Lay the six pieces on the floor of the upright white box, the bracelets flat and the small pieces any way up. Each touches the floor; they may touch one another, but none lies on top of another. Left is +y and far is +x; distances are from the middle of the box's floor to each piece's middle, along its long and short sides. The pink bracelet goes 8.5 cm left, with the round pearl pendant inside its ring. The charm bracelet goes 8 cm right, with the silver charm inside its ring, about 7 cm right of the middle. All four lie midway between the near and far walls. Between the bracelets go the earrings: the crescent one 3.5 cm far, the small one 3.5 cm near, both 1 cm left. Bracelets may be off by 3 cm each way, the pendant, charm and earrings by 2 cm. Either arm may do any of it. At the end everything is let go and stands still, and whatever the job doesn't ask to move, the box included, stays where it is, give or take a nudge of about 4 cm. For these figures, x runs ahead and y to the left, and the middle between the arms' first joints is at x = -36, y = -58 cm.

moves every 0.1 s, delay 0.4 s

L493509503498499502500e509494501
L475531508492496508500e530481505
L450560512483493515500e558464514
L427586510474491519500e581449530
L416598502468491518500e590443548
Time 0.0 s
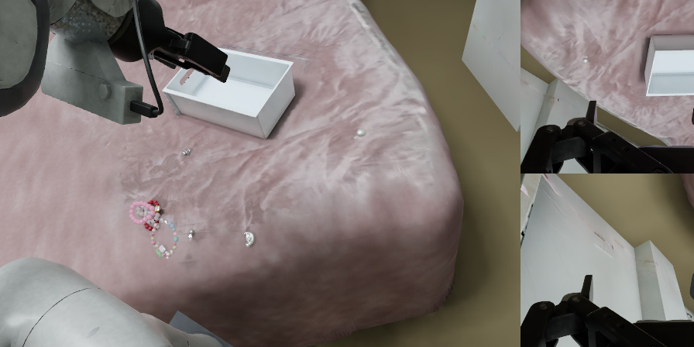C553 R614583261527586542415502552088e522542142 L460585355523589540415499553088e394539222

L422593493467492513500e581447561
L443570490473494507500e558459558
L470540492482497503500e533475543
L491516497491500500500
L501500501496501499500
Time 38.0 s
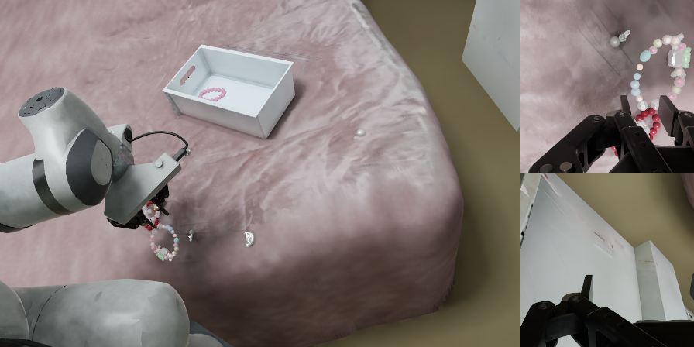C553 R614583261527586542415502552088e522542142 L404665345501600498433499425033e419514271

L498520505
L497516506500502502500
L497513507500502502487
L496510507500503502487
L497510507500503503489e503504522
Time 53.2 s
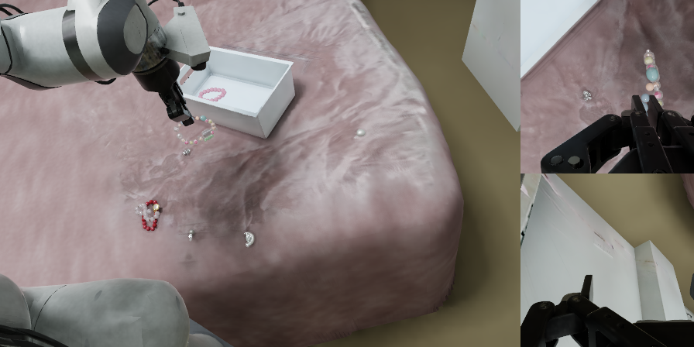C553 R614583261527586542415502552088e522542142 L430634383499600505532505405010e427514275

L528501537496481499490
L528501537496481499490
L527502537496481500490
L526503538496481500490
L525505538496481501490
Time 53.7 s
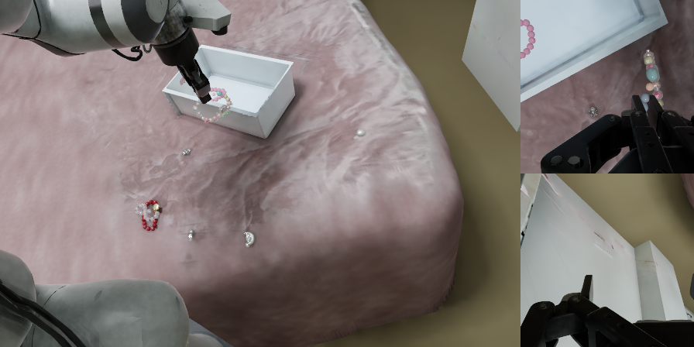C553 R614583261527586542415502552088e522542142 L439633396500600504553503415010e428515287

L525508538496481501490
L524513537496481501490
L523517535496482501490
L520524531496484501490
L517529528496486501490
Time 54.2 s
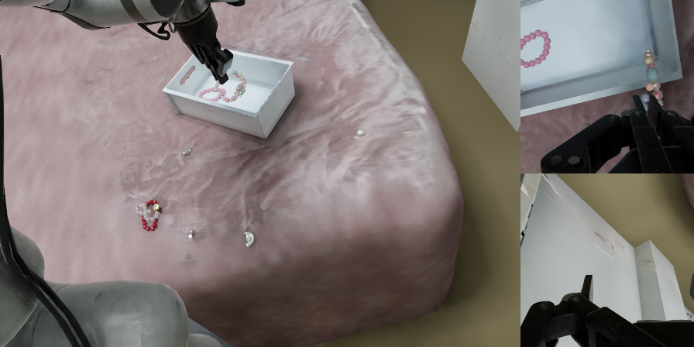C553 R614583261527586542415502552088e522542142 L447634409501600503571501430010e429519300

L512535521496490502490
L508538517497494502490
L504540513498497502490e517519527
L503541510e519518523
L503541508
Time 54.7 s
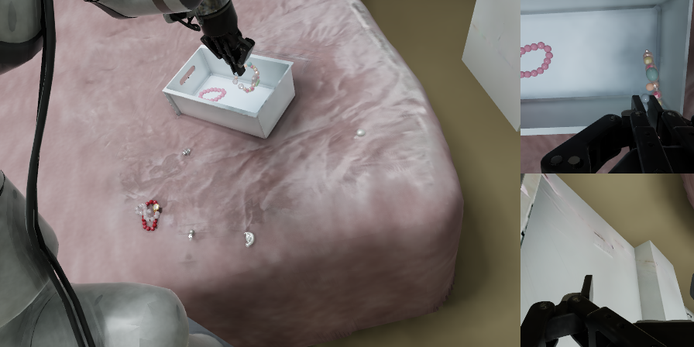C553 R614583261527586542415502552088e522542142 L454641419502600501584499445010e430524312

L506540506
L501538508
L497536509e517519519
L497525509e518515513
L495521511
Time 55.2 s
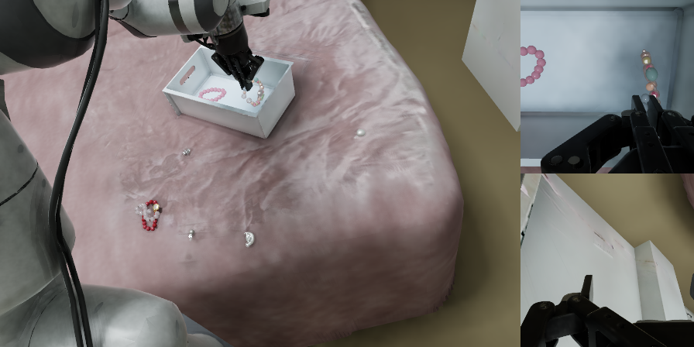C553 R614583261527586542415502552088e522542142 L454656421499600500586500449010e434530321

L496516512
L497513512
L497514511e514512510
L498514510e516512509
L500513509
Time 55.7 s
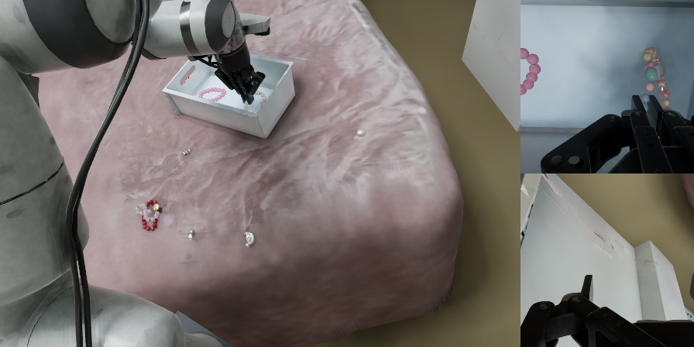C553 R614583261527586542415502552088e522542142 L452667423499600499587500450010e438535326

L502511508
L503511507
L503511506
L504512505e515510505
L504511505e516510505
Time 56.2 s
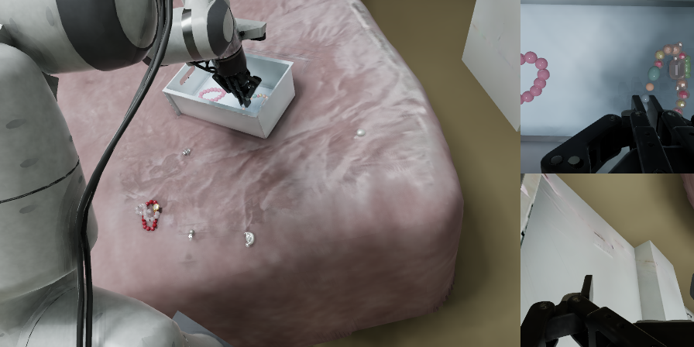C553 R614583261527586542415502552088e522542142 L449671425499600499587500450010e441538328

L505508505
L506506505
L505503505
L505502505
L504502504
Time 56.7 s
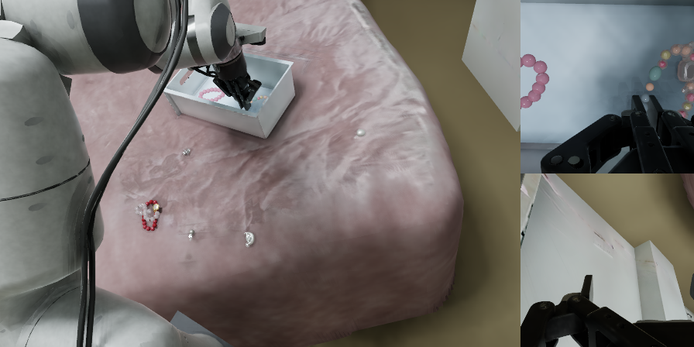C553 R614583261527586542415502552088e522542142 L448674425500600499587500450010e443540330

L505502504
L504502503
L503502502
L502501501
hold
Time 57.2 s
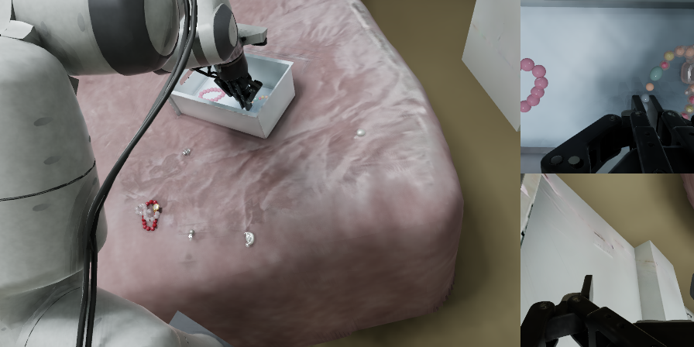C553 R614583261527586542415502552088e522542142 L448675426500600500586500450010e444541330

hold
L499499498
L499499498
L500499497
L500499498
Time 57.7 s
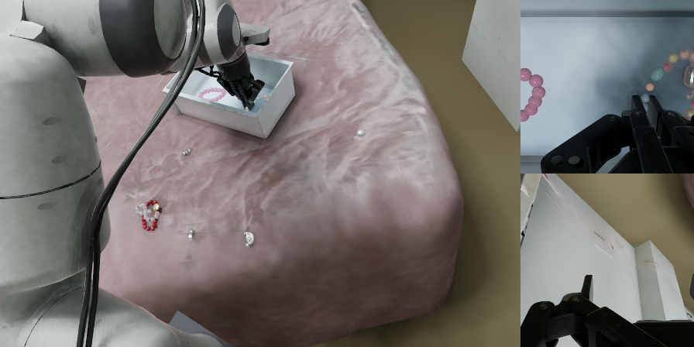C553 R614583261527586542415502552088e522542142 L449676427500600500586500448010e445542331

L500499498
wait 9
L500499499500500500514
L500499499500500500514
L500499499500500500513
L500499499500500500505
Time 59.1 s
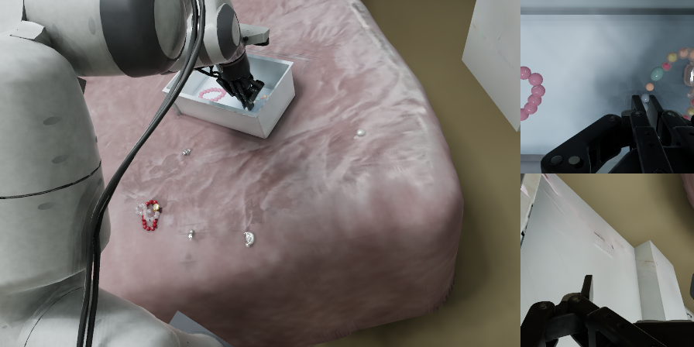C553 R614583261527586542415502552088e522542142 L449676427500600499586500449010e445542331

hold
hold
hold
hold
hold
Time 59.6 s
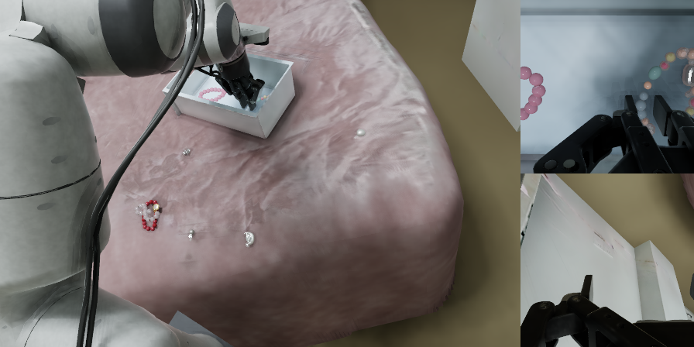C553 R614583261527586542415502552088e522542142 L449675427500600499586500449023e445541330

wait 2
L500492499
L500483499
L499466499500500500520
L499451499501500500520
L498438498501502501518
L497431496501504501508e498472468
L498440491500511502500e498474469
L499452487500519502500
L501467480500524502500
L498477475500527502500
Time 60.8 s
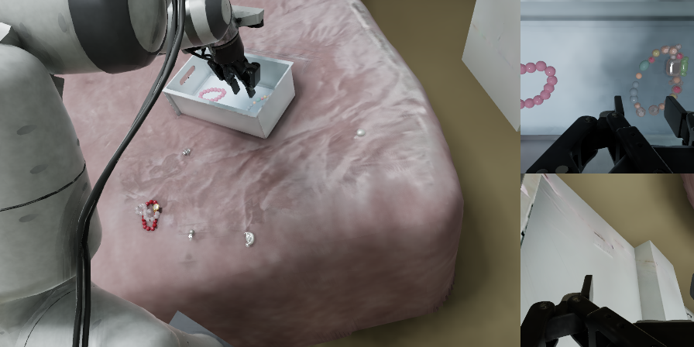C553 R614583261527586542415502552088e522542142 L450662427502600499586498448044e443536326

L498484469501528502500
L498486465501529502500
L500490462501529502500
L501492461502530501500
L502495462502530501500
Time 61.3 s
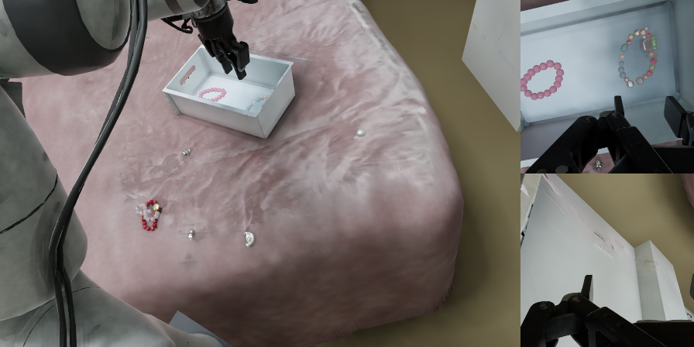C553 R614583261527586542415502552088e522542142 L450645423502600499571498430044e440528316

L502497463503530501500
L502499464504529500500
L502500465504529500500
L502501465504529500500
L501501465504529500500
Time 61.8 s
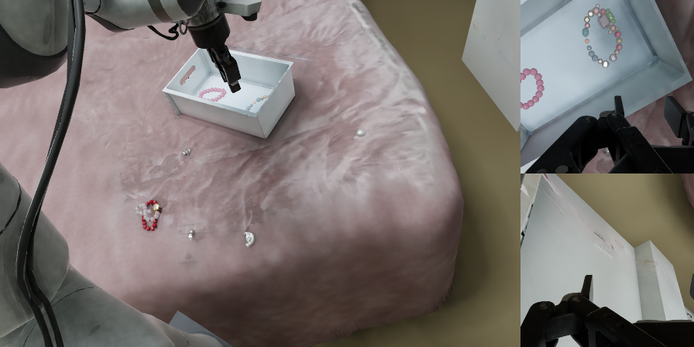C553 R614583261527586542415502552088e522542142 L449642409501600496542496409044e436522306

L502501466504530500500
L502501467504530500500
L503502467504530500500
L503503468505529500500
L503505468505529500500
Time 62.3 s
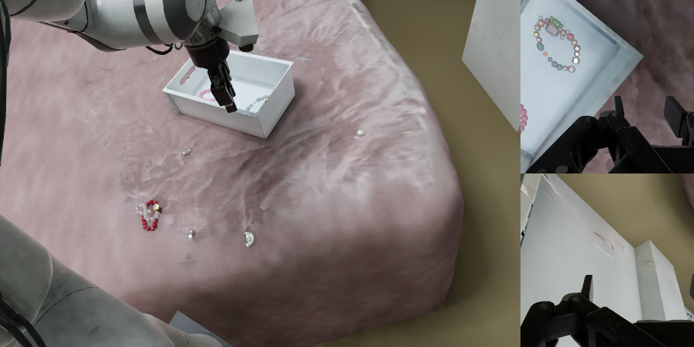C553 R614583261527586542415502552088e522542142 L449643396500600496508496400044e432518297

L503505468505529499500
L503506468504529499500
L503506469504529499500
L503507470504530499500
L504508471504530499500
